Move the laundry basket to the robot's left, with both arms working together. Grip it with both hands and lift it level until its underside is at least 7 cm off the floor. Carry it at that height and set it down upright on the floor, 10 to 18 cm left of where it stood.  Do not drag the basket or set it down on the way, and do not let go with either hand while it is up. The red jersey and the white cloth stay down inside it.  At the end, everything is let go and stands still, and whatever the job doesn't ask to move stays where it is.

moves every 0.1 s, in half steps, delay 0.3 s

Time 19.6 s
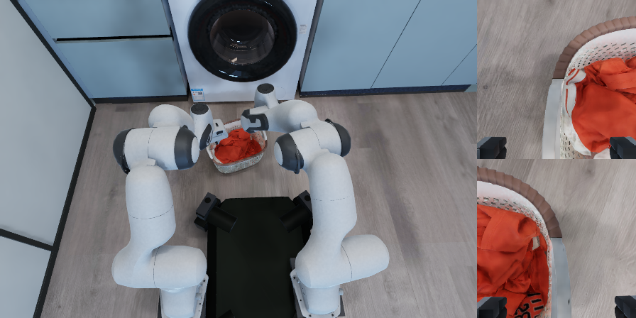C561 R519781454501600501593499538077e545668355 L453779427498600502593501536079e439649342

R505490479 L497506478494498495500
R503502483 L497516482494498495500
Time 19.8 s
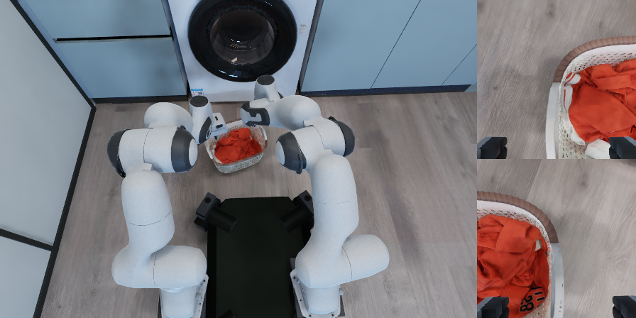C561 R519774454501600501593499538076e545665354 L453772428498600502593501536078e439646339

R501500487 L498514487495498493500
R500494493 L498510494
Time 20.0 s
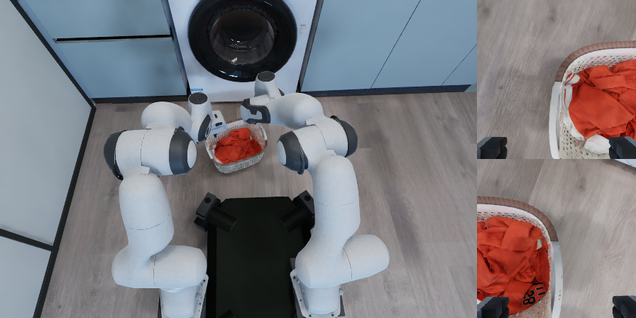C561 R519773453501600500593499538076e545663353 L452771426498600501593502537078e439645337

R500490497 L499506498
R499488498 L500504503
